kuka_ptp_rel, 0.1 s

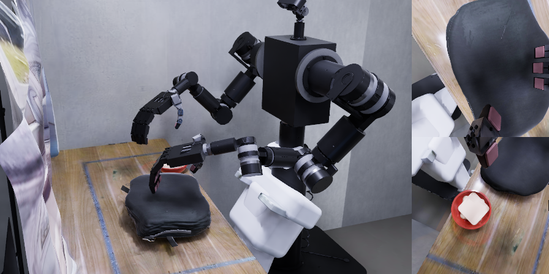R joints 130 -84 -88 -95 35 72 -15, 525 -220 235, -1 90 -43, 72 -29 -63, 117, tips -35 85 168, 64 208 225, 61 236 200, 62 255 169. L joints 57 107 71 80 -31 -56 -129, 563 160 176, -6 -91 -41, -80 -20 57, 106, tips -30 -93 163, 29 -207 206, 22 -231 180, 22 -250 148. Camera 1022 1682 915, -32 -88 -34, -94 34 0

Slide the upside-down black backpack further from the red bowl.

R: PTP_REL {A1 -2.47, A2 1.77, A3 1.91, A4 -5.31, A5 1.35, A6 1.76, A7 0.77}
R: GRIP(116.4)
L: PTP_REL {A1 3.56, A2 -1.79, A3 3.63, A4 1.67, A5 -3.29, A6 3.19, A7 -0.80}
L: GRIP(105.7)
